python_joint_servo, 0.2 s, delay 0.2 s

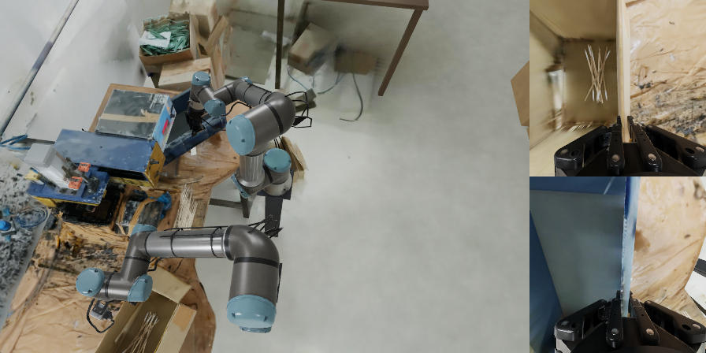R joints 42 -95 128 -121 -70 -96, 421 -369 121, 24 25 -94, -74 67 0, 14. L joints 93 -90 112 -112 -90 108, 454 391 174, 0 1 -100, 97 -26 0, 14. Camera -52 473 1449, 7 -45 -89, -99 -15 0
right.servo_j([0.726, -1.662, 2.234, -2.109, -1.224, -1.683])
right.gripper.move(0.014)
left.servo_j([1.628, -1.570, 1.958, -1.955, -1.566, 1.891])
left.gripper.move(0.014)

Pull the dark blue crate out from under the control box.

right.servo_j([0.624, -1.737, 2.364, -2.310, -1.239, -1.253])
right.gripper.move(0.000)
left.servo_j([1.628, -1.570, 1.958, -1.958, -1.566, 1.891])
left.gripper.move(0.000)
